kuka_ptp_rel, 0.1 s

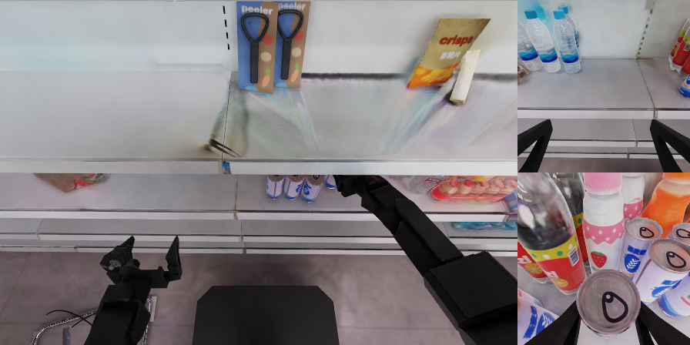R joints -8 22 21 -68 -22 10 7, 587 -225 115, 83 31 -47, 35 -94 0, 50. L joints -38 -8 6 107 9 -3 0, 347 265 187, 94 1 -35, 1 -100 -1, 99. Torso joints 0. Base. Camera 218 23 717, 51 0 -86, 0 -100 0

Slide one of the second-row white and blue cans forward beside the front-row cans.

R: PTP_REL {A1 0.38, A2 0.89, A3 0.44, A4 -0.40, A5 0.00, A6 0.87, A7 -0.19}
R: GRIP(29.8)
